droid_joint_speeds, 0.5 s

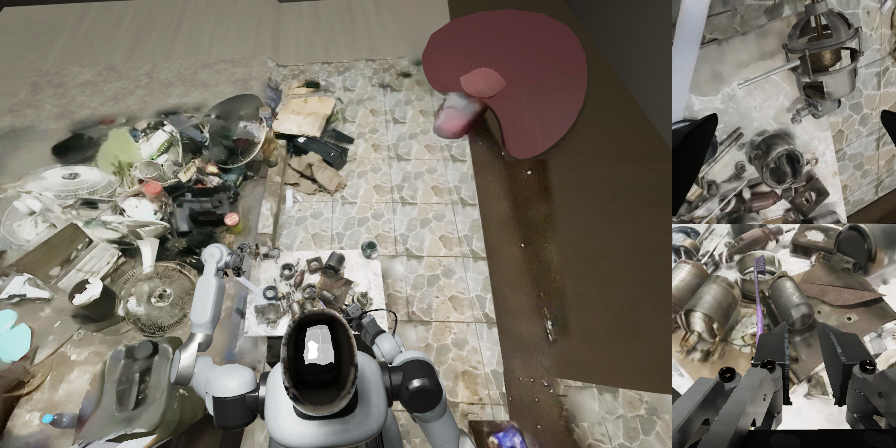R joints -95 68 17 123 2 -26 -12, 354 -72 133, 71 44 -55, 53 -85 0, 21. L joints 35 -55 -15 -89 -129 8 -80, 580 306 164, 42 -14 -90, 85 -28 44, 98. Camera -122 -29 1506, 53 -3 -85, -8 -100 -2

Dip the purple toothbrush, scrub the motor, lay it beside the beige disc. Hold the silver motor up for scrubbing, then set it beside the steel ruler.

[0.13, 0.07, -0.15, -0.12, -0.08, 0.00, 0.02, 0.80, -0.28, -0.06, 0.15, 0.41, -0.18, -0.20, 0.02, 0.00]
